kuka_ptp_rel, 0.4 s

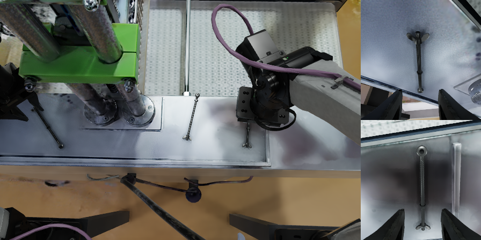R joints 27 104 64 -51 0 34, 276 -164 50, 0 0 -100, -12 -99 0, 35. L joints 12 111 74 -71 9 -25, 270 337 61, -27 -22 -94, 63 -78 0, 34. Camera 89 -4 696, 26 1 -97, 3 -100 0

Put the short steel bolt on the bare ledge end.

R: PTP_REL {A1 -0.01, A2 0.19, A3 -0.48, A4 0.70, A5 0.00, A6 -0.01}
R: GRIP(33.8)
L: GRIP(33.6)
